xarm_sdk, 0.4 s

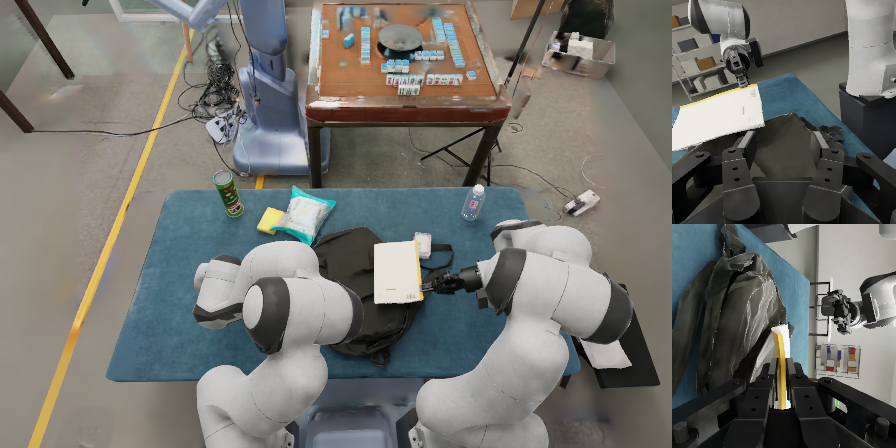R 376 -242 145, -4 94 -33, 0 33 95, 7. L 331 91 176, -16 -95 -27, -95 22 -23, 49. Camera -80 41 1226, 54 -1 -84, -3 -100 0
right.set_servo_cartesian([376.2, -241.6, 145.1, 109.0, -1.0, -177.7])
right.set_gripper_position(67)
left.set_servo_cartesian([331.0, 91.3, 175.6, -138.7, -69.2, -142.5])
left.set_gripper_position(491)

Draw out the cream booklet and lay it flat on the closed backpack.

right.set_servo_cartesian([385.4, -175.1, 127.5, 109.8, -2.4, -178.4])
right.set_gripper_position(0)
left.set_servo_cartesian([331.0, 90.4, 177.1, -137.5, -69.3, -143.5])
